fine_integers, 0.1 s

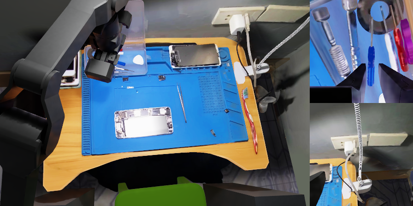R 353 -303 280, 77 2 -63, 2 -100 -1, 86. L 443 131 42, 1 -2 -100, 96 -28 2, 13. Camera 157 80 614, 26 -10 -96, -3 -99 10
35283,-30283,28019,-28228,-154,-13360,8600,44343,13066,4152,24939,18700,-4,1322

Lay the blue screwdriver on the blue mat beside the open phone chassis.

35284,-30303,28019,-28226,-160,-13361,8600,44551,13020,3505,25019,18910,54,1212
